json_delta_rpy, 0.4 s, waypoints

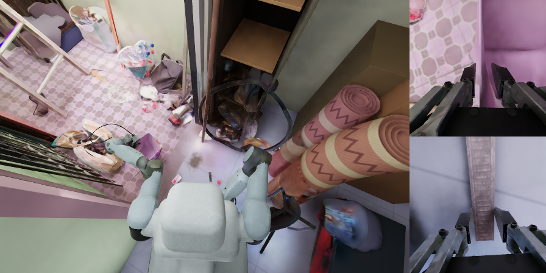R 145 -152 26, -1 -6 -100, 100 -8 0, 32. L 555 524 146, 45 -15 -88, -70 -67 -24, 23. Camera 16 -29 1499, 41 2 -91, 4 -100 -1

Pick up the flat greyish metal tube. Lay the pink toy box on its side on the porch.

{"right": {"position": {"x": 24.7, "y": 48.0, "z": 0.1}, "rotation": {"roll": 0.2, "pitch": -0.4, "yaw": 0.0}, "grip": 0.00}, "left": {"position": {"x": -8.8, "y": 0.8, "z": 20.1}, "rotation": {"roll": 6.8, "pitch": -6.7, "yaw": 0.5}, "grip": 0.00}}
